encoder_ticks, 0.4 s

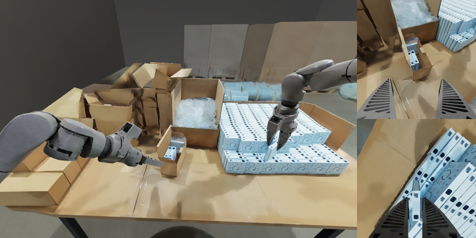R joints 46 -51 -141 -71 6 22 62, 441 -440 174, 10 -14 -99, 82 58 0, 34. L joints 69 55 -6 -139 -94 76 29, 331 156 189, 56 -37 -74, -55 -83 0, 118. Base. Camera -119 24 649, 86 2 -51, 2 -100 0
2567,1470,444,1245,2118,2293,2752,34,2837,2677,1981,472,980,2910,2376,118,0,0,2048

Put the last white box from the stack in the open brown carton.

2574,1479,425,1246,2125,2294,2739,28,2837,2677,1981,472,980,2910,2376,118,0,0,2048
